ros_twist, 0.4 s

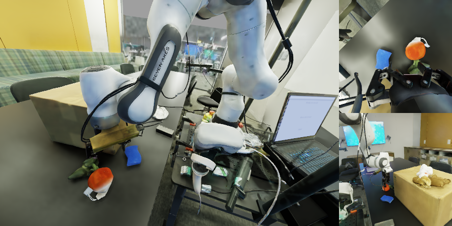R 451 322 104, -1 -1 -100, 56 83 -2, 89. Camera 194 565 512, 17 -86 -49, -95 -27 15

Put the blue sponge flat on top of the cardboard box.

twist: {linear: {x: -0.032, y: -0.097, z: -0.028}, angular: {x: -0.02, y: 0.00, z: -0.09}}
gripper: {position: 0.089}
